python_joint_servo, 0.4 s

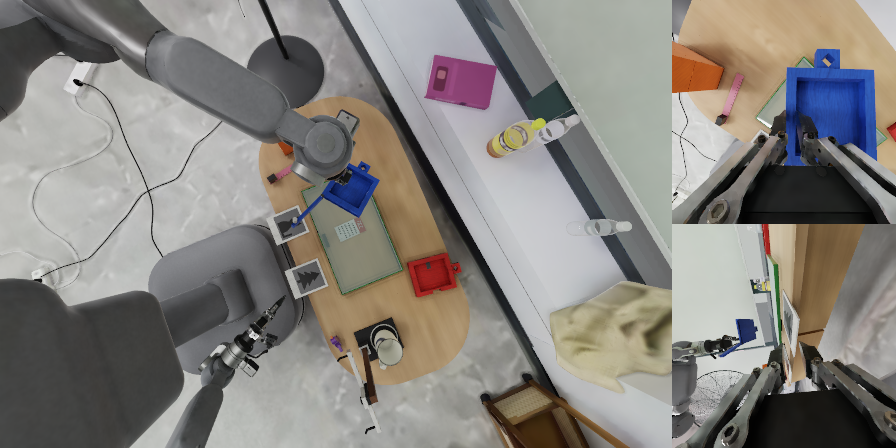R joints -84 70 -23 52 116 18 -64, 166 -67 20, 88 45 -16, -13 -9 -99, 25. L joints 2 -47 51 -91 -145 3 -77, 477 219 184, 11 9 -99, 62 -78 0, 14. Camera 411 54 841, 2 6 -100, 93 -37 0
right.servo_j([-1.458, 1.216, -0.409, 0.908, 2.025, 0.322, -1.123])
right.gripper.move(0.025)
left.servo_j([0.044, -0.829, 0.898, -1.581, -2.532, 0.049, -1.343])
left.gripper.move(0.014)

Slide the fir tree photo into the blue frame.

right.servo_j([-1.451, 1.228, -0.406, 0.876, 2.036, 0.295, -1.135])
right.gripper.move(0.026)
left.gripper.move(0.000)
